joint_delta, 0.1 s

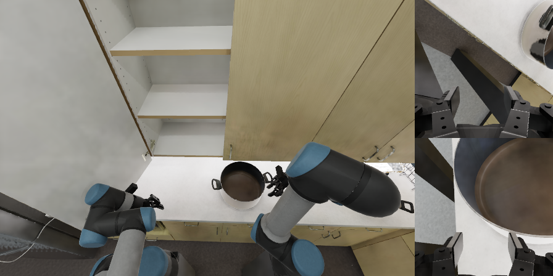R joints -221 -79 135 -120 -69 -121, 360 -307 194, -8 55 -83, 95 -20 -22, 50. L joints -175 -130 146 -106 -123 -27, 201 311 364, 5 -54 -84, 53 -70 48, 50. Camera -83 62 1161, 68 0 -73, -3 -100 -2

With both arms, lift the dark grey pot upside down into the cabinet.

R476518488523517503499 L475537517432486482499
